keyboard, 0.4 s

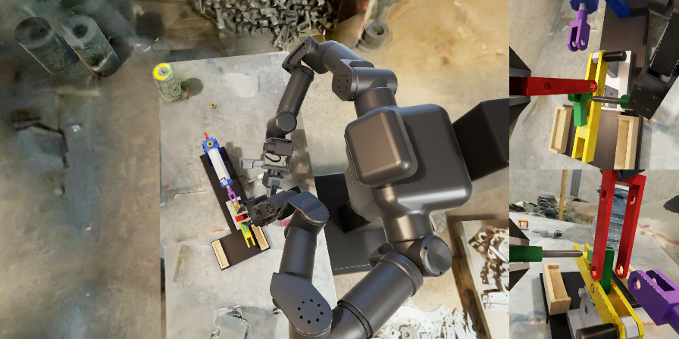R 48 1092 217, -15 43 -89, -21 87 46, 16. L -35 997 167, -53 85 -4, 40 21 -89, 18. Camera 1220, 0 95 31, 100 0 0

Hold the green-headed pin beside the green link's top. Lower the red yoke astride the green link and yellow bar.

R> x16 L> f10 x18
